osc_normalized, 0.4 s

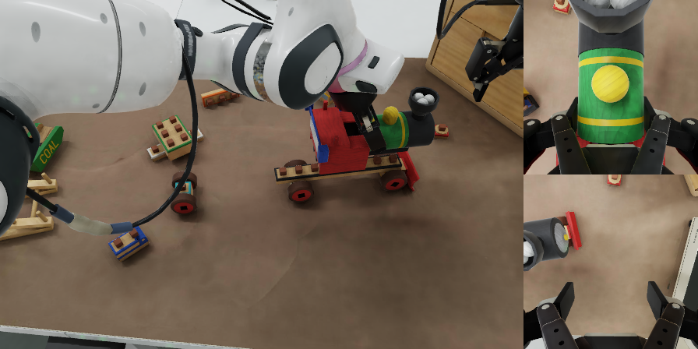R 519 -322 251, 0 -1 -100, 5 -100 1, 80. L 532 -141 139, 9 -42 -90, -98 -20 0, 67. Camera -7 -2 703, 61 9 -79, 9 -100 -4

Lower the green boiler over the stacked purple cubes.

[0.000, 0.000, 0.000, 0.000, 0.000, 0.000, -0.82, 0.000, 0.000, 0.008, 0.000, 0.000, 0.000, 0.40]
